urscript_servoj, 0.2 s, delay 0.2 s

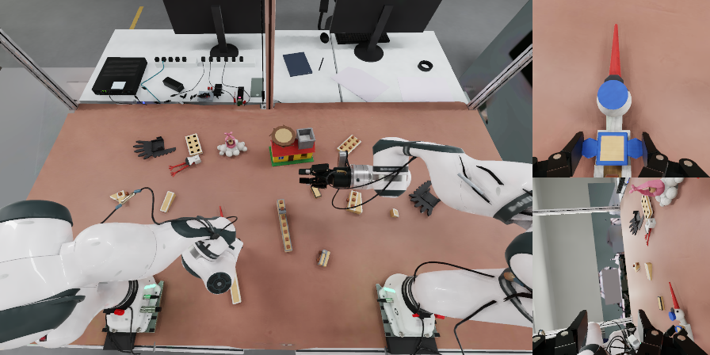R joints -2 -1 27 -149 112 113 -55, 387 -121 276, 10 98 -16, -11 -15 -98, 57. L joints -86 13 13 -152 64 149 -148, 192 183 36, 50 13 -86, 26 -97 0, 63. Camera 1 -1 1046, 44 1 -90, 1 -100 -1
servoj([-0.0319, -0.0204, 0.4648, -2.5946, 1.9525, 1.9806, -0.9561]) # right
rq_move(91) # right
servoj([-1.4940, 0.2239, 0.2301, -2.6472, 1.1181, 2.5926, -2.5809]) # left
rq_move(73) # left

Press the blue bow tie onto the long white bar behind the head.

rq_move(90) # right
servoj([-1.4956, 0.2355, 0.2270, -2.6427, 1.1124, 2.5900, -2.5794]) # left
rq_move(16) # left
